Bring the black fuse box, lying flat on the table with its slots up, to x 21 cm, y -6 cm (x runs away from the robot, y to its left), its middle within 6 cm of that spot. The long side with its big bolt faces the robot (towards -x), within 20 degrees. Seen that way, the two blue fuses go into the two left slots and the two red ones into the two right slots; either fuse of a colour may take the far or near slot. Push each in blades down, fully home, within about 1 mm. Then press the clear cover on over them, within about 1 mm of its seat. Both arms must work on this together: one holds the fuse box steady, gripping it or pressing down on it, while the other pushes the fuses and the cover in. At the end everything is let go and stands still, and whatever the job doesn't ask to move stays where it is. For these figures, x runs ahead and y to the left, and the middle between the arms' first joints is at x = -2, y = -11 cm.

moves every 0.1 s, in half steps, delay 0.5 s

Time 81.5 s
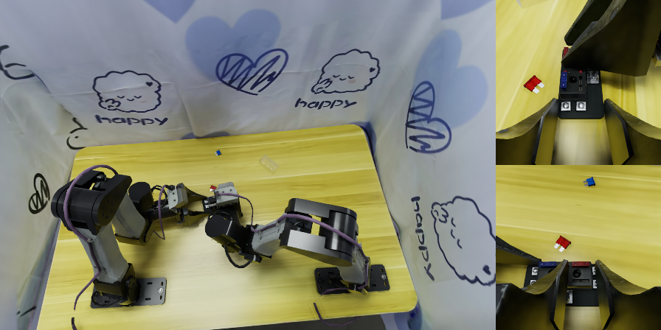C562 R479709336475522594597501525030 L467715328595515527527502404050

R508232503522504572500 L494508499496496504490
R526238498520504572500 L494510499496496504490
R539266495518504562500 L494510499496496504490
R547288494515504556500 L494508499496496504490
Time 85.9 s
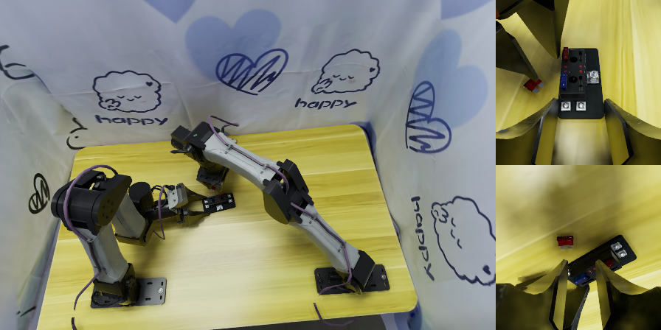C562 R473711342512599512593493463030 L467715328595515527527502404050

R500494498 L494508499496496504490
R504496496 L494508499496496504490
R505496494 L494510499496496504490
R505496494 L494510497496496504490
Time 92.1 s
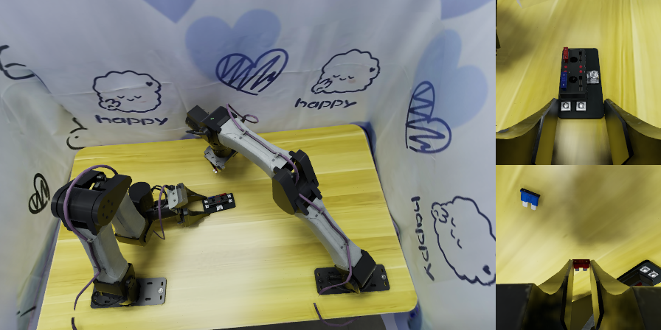C562 R476710360505598518570509430018 L467715328595515527527502404050

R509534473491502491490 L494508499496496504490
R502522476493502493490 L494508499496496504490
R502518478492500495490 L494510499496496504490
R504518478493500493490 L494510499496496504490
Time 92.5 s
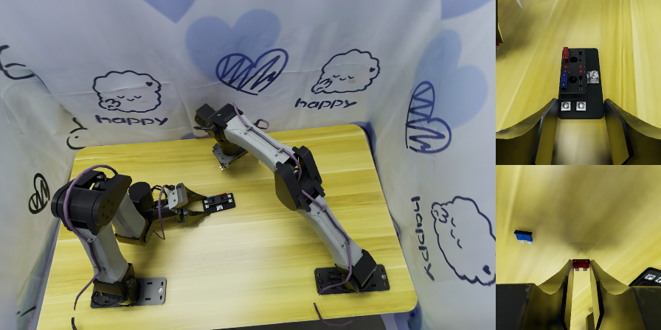C562 R480713362510599514556506418018 L467715328595515527527502404050

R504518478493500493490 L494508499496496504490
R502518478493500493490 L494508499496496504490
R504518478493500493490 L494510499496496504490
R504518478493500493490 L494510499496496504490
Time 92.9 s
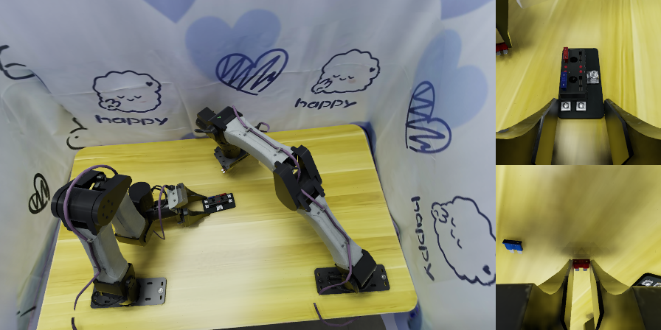C562 R481715361511599512555504417018 L467715328595515527527502404050

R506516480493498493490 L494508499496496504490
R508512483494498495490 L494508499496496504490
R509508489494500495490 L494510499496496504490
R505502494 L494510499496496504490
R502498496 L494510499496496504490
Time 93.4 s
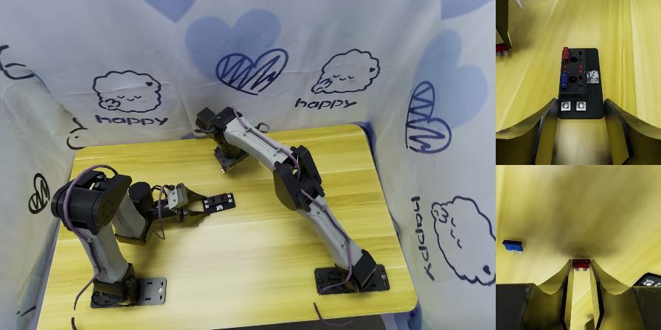C562 R481716361511599512555504416018 L467715328595515527527502404050

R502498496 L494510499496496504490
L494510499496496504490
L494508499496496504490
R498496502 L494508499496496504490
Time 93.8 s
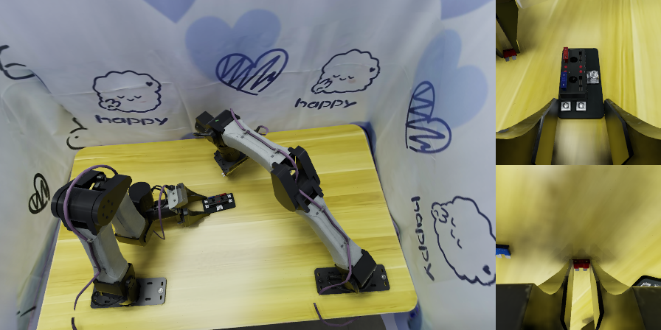C562 R481718359514599510555501416018 L467715328595515527527502404050

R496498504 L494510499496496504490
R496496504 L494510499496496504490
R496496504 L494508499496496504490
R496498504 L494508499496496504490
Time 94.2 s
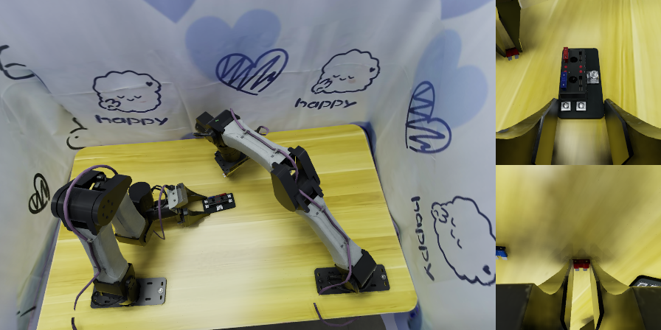C562 R482718358515598509555499416018 L467715328595515527527502404050

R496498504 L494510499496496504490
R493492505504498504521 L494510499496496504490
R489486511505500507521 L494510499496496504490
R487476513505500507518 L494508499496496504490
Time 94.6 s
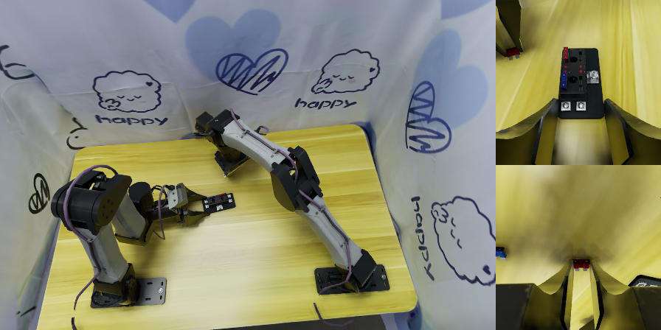C562 R482718358515598509555499416018 L467715328595515527527502404050

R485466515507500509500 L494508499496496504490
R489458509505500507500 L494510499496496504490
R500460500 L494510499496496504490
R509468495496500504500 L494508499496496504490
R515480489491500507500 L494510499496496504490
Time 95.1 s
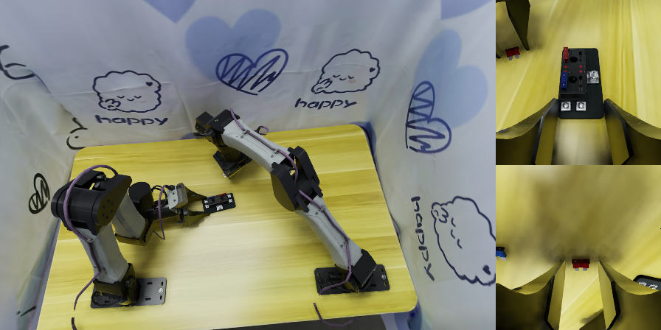C562 R482717358515598509555499416037 L467715328595515527527502404050

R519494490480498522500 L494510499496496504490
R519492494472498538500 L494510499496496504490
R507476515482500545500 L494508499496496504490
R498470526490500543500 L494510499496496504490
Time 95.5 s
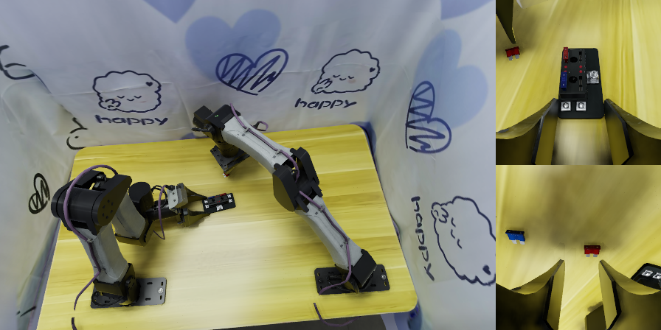C562 R480712361511599512555504416037 L467715328595515527527502404050

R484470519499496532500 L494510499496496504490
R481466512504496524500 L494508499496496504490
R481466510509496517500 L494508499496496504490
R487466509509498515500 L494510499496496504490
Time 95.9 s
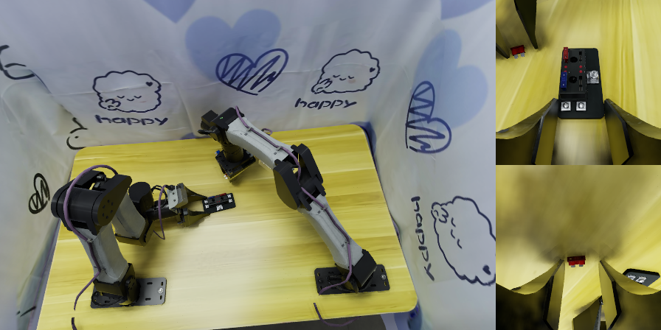C562 R484718356508600497554493416038 L467715328595515527527502404050

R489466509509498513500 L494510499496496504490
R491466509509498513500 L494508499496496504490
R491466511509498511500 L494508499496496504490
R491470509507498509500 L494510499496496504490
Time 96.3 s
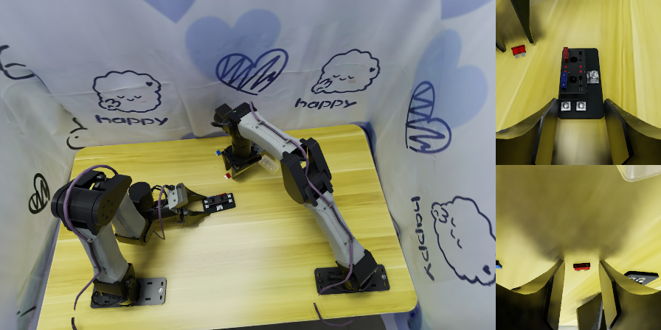C562 R485718358497600491554494416038 L467715328595515527527502404050

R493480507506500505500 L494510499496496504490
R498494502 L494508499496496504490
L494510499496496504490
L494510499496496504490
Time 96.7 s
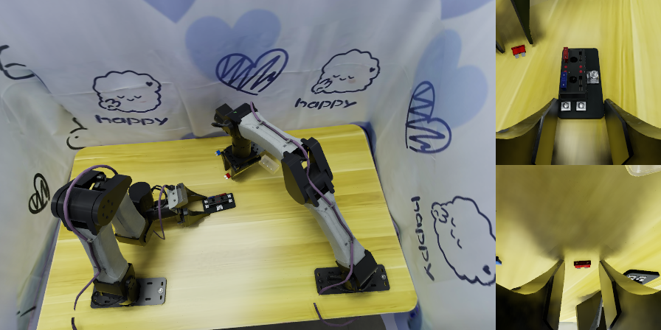C562 R484717358495600492555496416038 L467715328595515527527502404050

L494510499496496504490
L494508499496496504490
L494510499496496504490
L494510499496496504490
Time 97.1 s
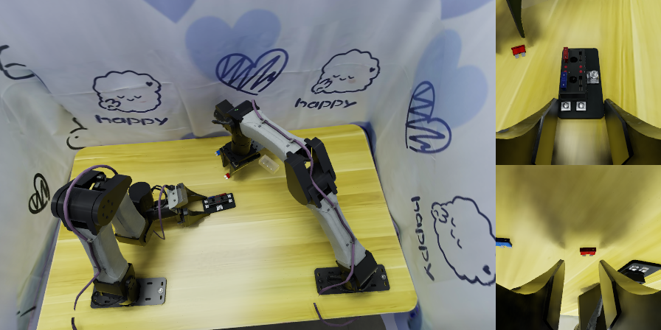C562 R483714359491599495555500417038 L467715328595515527527502404050

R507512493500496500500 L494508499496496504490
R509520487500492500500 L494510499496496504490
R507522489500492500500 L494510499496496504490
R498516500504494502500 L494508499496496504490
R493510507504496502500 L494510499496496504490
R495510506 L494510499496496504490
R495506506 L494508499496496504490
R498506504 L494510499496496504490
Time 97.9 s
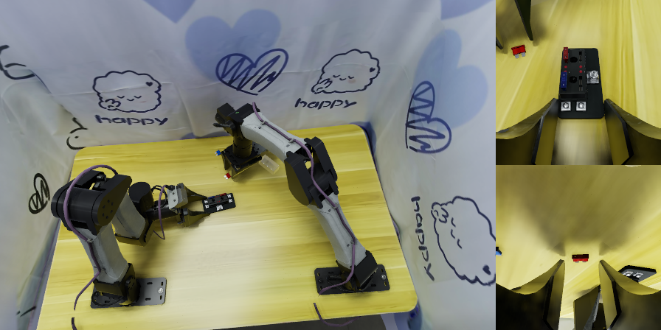C562 R485717357493599493556498417038 L467715328595515527527502404050

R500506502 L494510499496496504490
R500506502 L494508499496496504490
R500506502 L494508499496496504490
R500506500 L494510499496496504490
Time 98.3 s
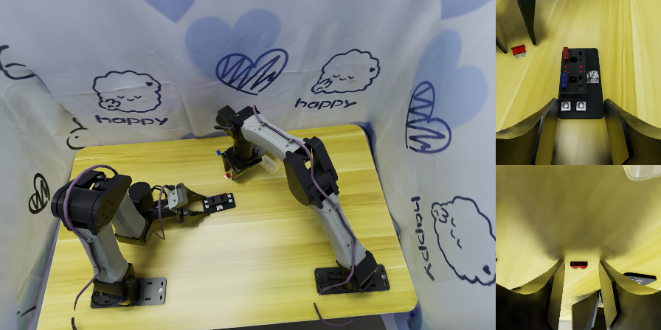C562 R485718357492599494557499418038 L467715328595515527527502404050

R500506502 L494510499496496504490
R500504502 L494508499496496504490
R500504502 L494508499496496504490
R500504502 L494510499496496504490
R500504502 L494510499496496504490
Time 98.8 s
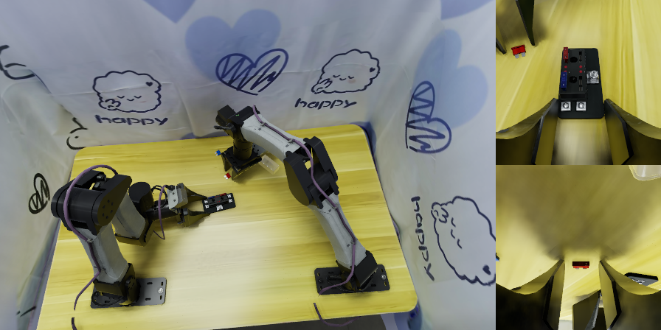C562 R485718357492599494557500418038 L467715328595515527527502404050

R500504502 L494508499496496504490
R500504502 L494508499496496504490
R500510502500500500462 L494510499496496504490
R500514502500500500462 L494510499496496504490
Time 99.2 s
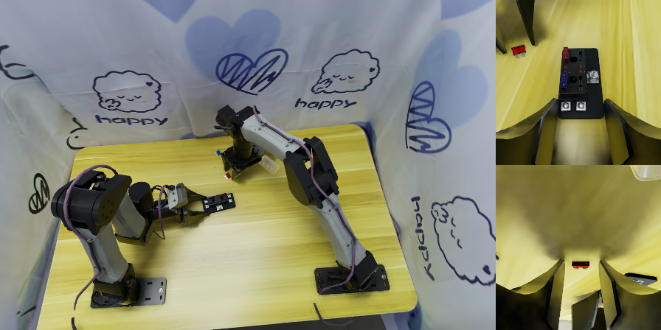C562 R485718357492599494558500418038 L467715328595515527527502404050

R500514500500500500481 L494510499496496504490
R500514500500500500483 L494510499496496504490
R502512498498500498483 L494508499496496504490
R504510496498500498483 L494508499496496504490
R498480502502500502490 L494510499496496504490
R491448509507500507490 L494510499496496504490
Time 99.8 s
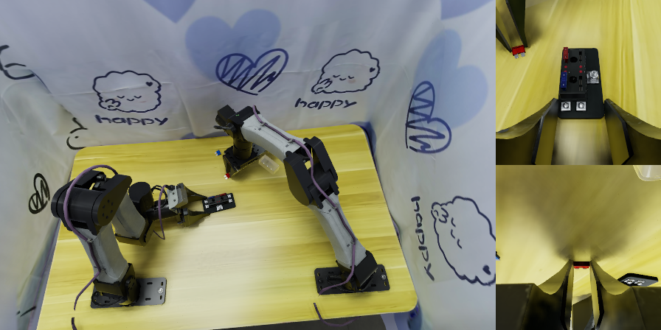C562 R484718358491599495558501418018 L467715328595515527527502404050

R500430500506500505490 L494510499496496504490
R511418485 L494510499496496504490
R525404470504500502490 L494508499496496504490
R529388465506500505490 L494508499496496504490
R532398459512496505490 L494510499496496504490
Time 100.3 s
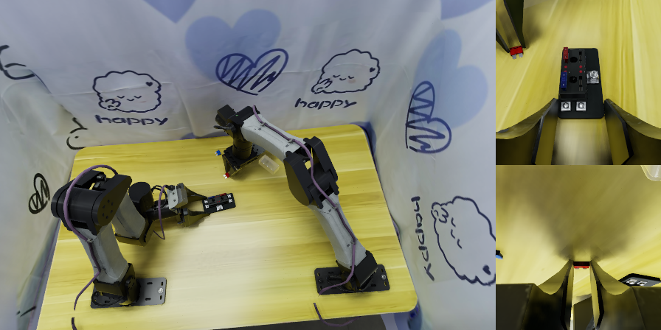C562 R484718358490599496558502418018 L467715328595515527527502404050

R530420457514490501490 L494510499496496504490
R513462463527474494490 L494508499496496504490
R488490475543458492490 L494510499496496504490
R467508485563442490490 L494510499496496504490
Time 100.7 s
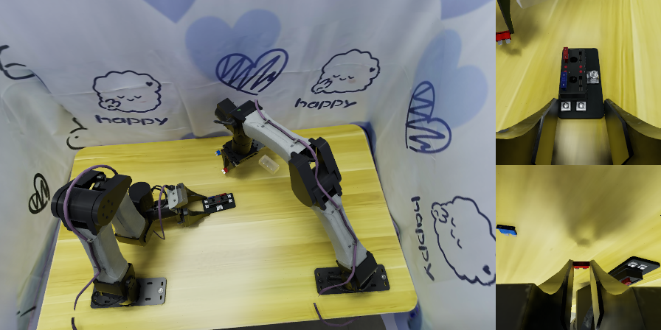C562 R483709359487599500558507419018 L467715328595515527527502404050

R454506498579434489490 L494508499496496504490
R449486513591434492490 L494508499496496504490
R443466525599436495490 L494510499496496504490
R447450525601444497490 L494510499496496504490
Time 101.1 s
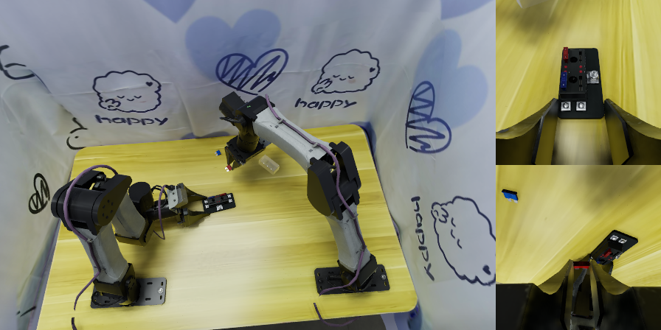C562 R487698353486599507563514423018 L467715328595515527527502404050

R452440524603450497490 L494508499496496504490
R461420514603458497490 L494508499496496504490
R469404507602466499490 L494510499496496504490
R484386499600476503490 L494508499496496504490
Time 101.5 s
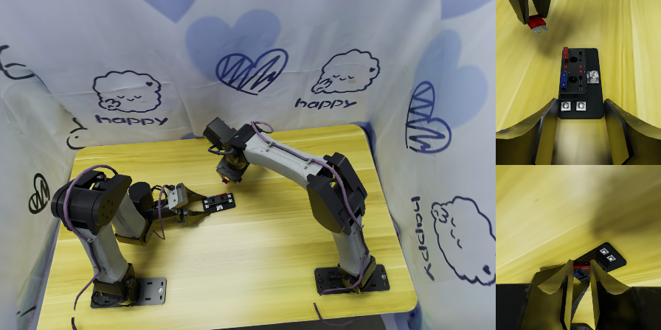C562 R482703346488594530586526456018 L467715328595515527527502404050

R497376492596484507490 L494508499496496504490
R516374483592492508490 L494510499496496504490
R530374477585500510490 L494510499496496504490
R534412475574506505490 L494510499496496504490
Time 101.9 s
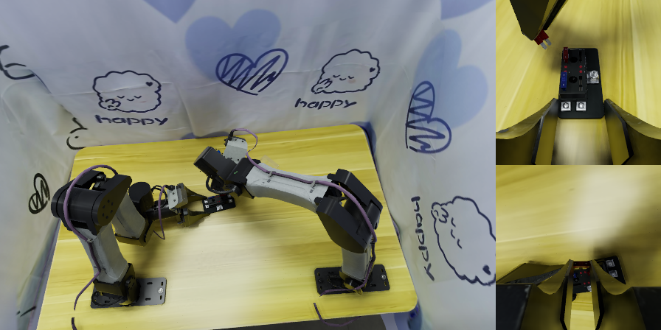C562 R477702343478576561595530497018 L467715328595515527527502404050

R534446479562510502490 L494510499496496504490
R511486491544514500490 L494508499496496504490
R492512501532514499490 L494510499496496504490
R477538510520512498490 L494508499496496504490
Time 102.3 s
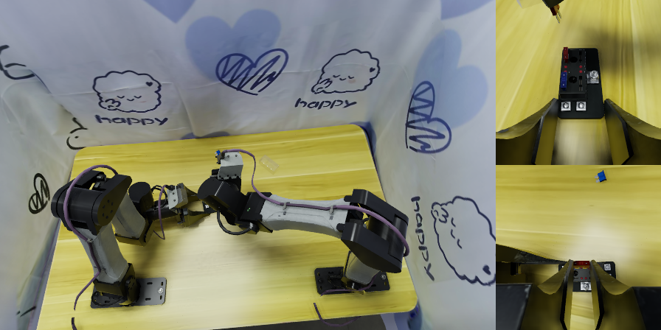C562 R478692336469547582595521524018 L467715328595515527527502404050

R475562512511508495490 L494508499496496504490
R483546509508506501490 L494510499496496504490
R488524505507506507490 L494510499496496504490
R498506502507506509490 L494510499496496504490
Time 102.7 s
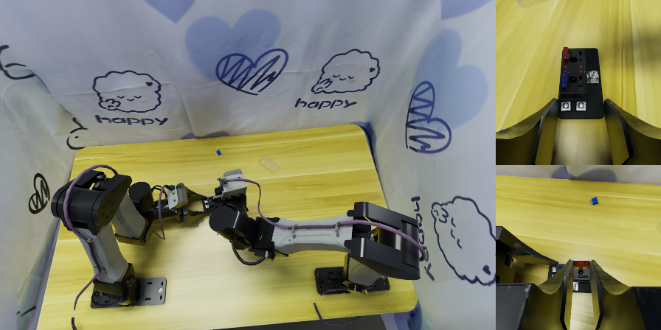C562 R481689331469526592595509530018 L467715328595515527527502404050

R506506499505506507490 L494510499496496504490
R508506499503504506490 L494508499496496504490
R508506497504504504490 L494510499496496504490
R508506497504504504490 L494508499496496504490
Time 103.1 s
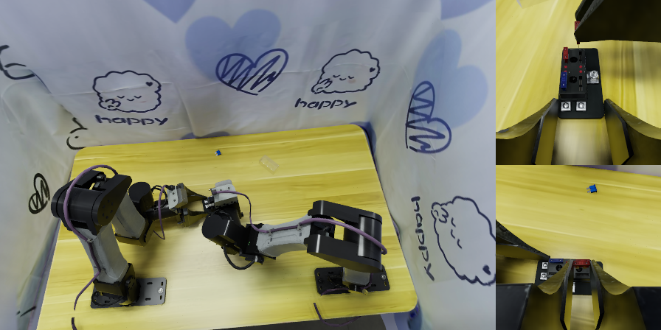C562 R479701332473525593596498528018 L467715328595515527527502404050

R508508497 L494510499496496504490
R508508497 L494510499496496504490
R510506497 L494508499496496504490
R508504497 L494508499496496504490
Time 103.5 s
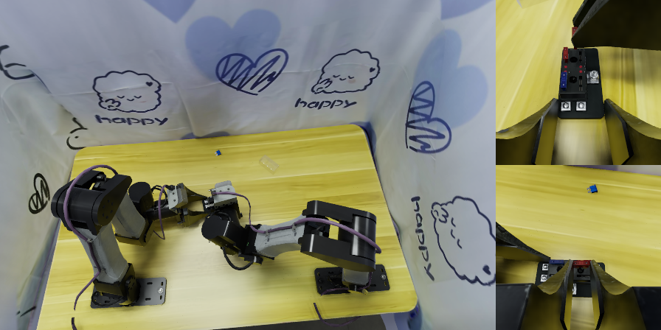C562 R478702333473524593596499528018 L467715328595515527527502404050

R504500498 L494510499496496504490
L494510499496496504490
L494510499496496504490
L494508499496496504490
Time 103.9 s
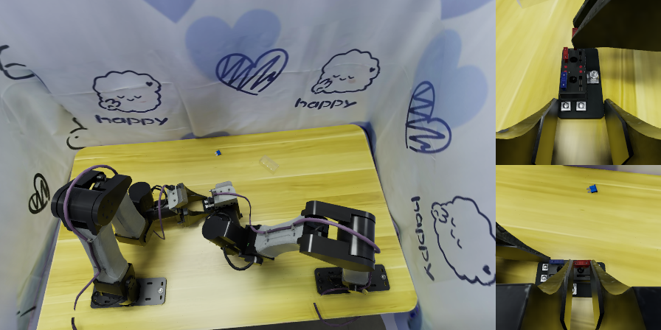C562 R478702333474523594596500527018 L467715328595515527527502404050

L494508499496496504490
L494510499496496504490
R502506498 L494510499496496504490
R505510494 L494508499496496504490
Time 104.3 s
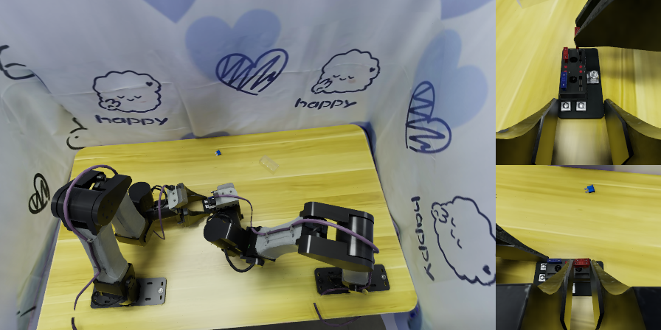C562 R479702332475522594597501526018 L467715328595515527527502404050

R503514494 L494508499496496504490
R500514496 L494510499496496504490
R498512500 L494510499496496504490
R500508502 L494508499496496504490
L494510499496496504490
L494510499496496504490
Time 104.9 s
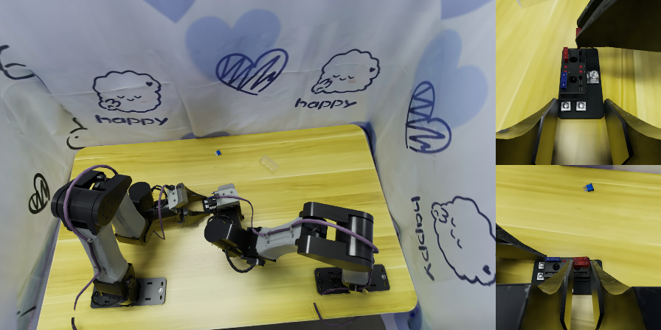C562 R480703332475522594597500526018 L467715328595515527527502404050

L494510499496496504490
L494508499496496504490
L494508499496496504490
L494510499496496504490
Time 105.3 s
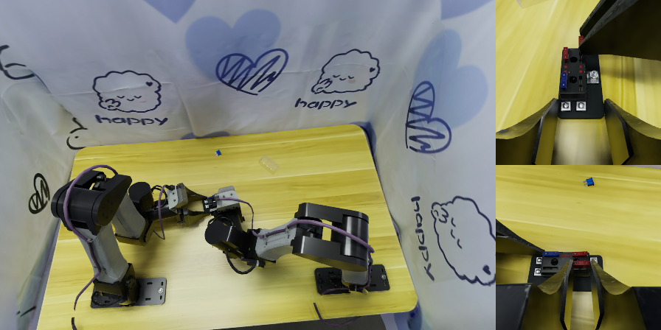C562 R480706332475522594597499526018 L467715328595515527527502404050

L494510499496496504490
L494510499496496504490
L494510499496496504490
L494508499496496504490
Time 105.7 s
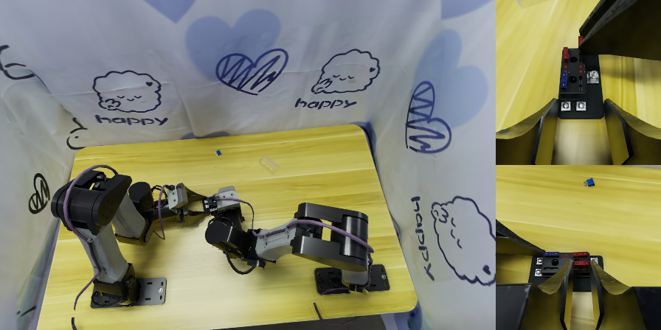C562 R480706332474522594597500526018 L467715328595515527527502404050

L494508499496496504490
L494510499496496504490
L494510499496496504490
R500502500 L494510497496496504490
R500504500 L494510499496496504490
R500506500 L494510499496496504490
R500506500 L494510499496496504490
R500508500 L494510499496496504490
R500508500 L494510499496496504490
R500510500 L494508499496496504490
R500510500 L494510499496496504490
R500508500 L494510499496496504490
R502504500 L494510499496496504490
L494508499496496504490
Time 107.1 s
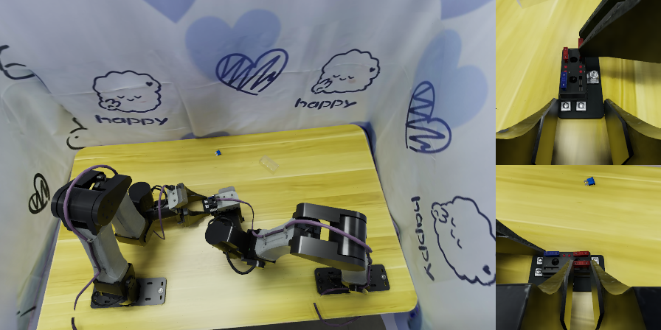C562 R480707332474522594597500526018 L467715328595515527527502404050

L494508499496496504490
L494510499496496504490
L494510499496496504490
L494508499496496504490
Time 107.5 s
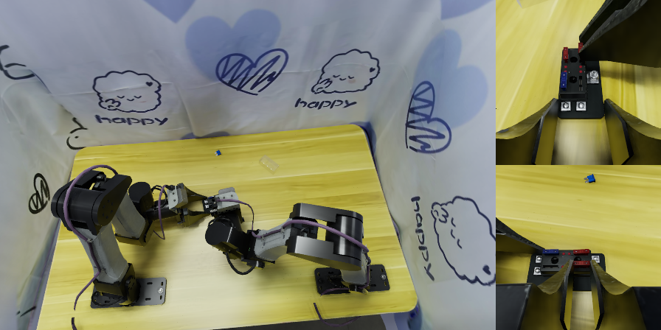C562 R479708332474522594597500526018 L467715328595515527527502404050

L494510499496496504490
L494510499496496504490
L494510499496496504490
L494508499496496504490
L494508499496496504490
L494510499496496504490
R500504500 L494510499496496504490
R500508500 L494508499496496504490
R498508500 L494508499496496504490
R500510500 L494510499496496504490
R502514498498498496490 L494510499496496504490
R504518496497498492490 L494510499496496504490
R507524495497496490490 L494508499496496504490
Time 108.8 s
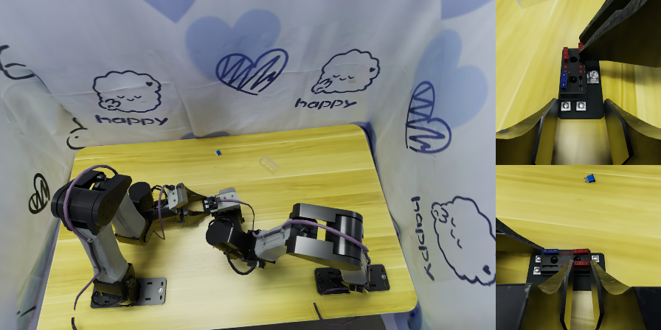C562 R480708332474522594597501526018 L467715328595515527527502404050

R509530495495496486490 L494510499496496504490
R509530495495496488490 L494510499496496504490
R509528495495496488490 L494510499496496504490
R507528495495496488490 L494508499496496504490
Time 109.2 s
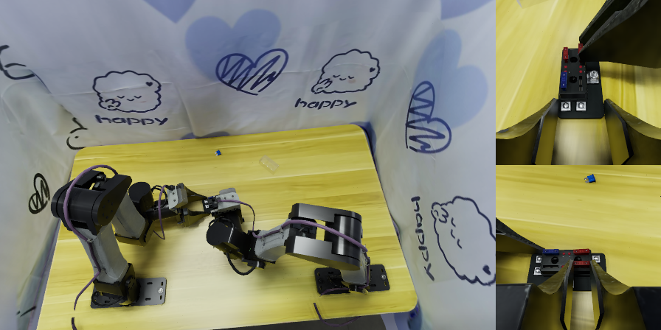C562 R479708332474521594597501526018 L467715328595515527527502404050

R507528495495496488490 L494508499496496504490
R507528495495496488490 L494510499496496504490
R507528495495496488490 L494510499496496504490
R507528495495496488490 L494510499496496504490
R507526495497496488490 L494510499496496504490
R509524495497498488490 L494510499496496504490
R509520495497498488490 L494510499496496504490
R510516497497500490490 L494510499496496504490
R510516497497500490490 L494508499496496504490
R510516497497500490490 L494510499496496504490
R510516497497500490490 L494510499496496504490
